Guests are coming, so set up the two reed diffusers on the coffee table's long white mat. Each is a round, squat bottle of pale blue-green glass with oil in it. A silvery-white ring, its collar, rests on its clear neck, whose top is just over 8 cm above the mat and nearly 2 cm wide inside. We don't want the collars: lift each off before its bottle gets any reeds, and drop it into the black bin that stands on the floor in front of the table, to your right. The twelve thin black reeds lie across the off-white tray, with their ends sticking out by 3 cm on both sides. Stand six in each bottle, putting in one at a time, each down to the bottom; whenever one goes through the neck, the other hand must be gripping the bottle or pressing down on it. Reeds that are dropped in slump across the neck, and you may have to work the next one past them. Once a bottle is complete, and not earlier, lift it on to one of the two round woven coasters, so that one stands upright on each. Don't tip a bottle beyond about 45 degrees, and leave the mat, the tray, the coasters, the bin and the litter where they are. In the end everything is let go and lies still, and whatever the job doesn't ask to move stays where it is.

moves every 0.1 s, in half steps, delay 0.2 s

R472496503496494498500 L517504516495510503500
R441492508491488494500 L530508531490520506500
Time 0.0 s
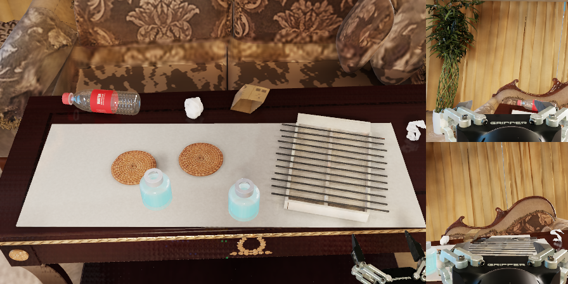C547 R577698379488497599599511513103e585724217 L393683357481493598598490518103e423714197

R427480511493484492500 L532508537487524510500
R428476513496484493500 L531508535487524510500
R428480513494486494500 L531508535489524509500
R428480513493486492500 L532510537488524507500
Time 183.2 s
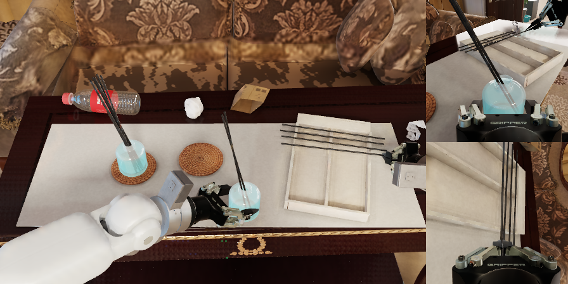C547 R597709438486560579505421561003e631653291 L520717410571549550558500418068e396662316

R483420503518476475499e506494487 L499506498
R488448503511486487499e505500492 L499506498
R497478502 L499506498
L499506498
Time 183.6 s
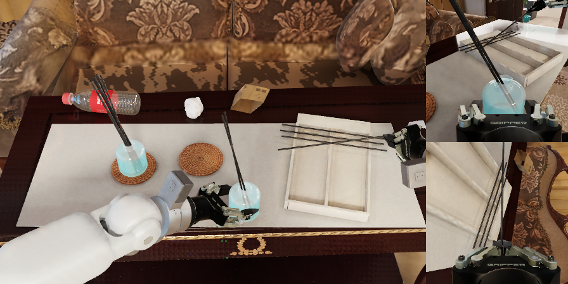C547 R594694438482553583482416551002e633650288 L520717410571549550558500418068e396662316

L499506498
L499506498
L499506498
L499506498
L499506498
R490474499508490490499 L499506498
R480448498514480480499 L499506498
R470426497517476478499 L499506498
R466414497519476477499 L499506498
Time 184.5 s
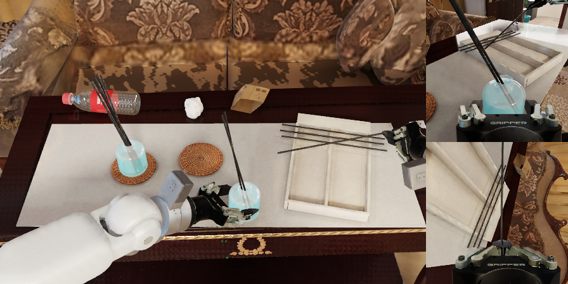C547 R592692437480552583474415547002e633650287 L520717410571549550558500418068e396662316

R461420493519476477499 L499506498
R455418492519474477499 L499506498
R452420487519474477499 L499506498
R451420485519476477499 L499506498
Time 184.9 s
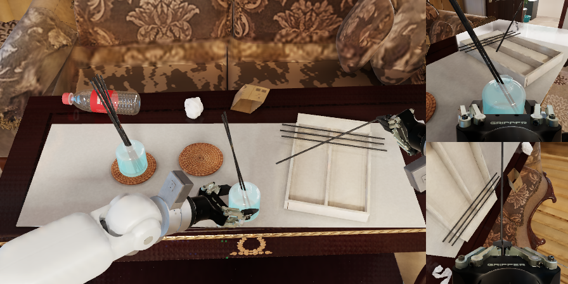C547 R585679435474547584452418531002e634647285 L520717410571549550558500418068e396662316

R448424480519476477499 L499506498
R445426479518476480499e501498497 L499506498
R447432478516480481499e501500497 L499506498
R449444477515482482499 L499506498
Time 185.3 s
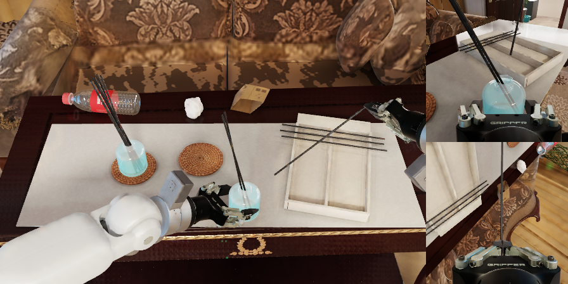C547 R575666431466542584434426511002e635644284 L520717410571549550558500418068e396662316

R447456474512480481499 L499506498
R446440477515480482499 L499506498
R441440480516480483499 L499506498
R436446480516478483499 L499506498
